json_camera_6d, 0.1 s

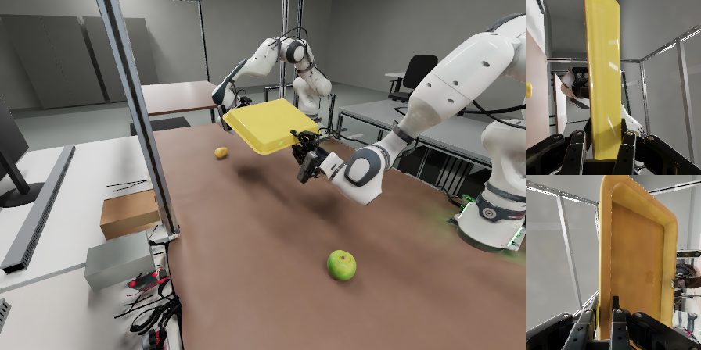R -30 -279 975, 54 2 -84, 25 95 18, 15. L 111 -143 872, -62 -64 46, 21 -69 -69, 32. Camera 624, -1 -86 -50
{"right": {"position": [-0.030, -0.279, 0.975], "rotation": [-0.806, 0.304, -0.508, 0.245, 0.952, 0.182], "gripper": 0.015}, "left": {"position": [0.111, -0.143, 0.872], "rotation": [-0.757, 0.333, -0.563, 0.207, -0.694, -0.689], "gripper": 0.032}}

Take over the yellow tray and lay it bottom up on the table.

{"right": {"position": [-0.026, -0.281, 0.971], "rotation": [-0.797, 0.310, -0.518, 0.249, 0.951, 0.186], "gripper": 0.028}, "left": {"position": [0.111, -0.143, 0.872], "rotation": [-0.756, 0.334, -0.562, 0.207, -0.693, -0.691], "gripper": 0.000}}
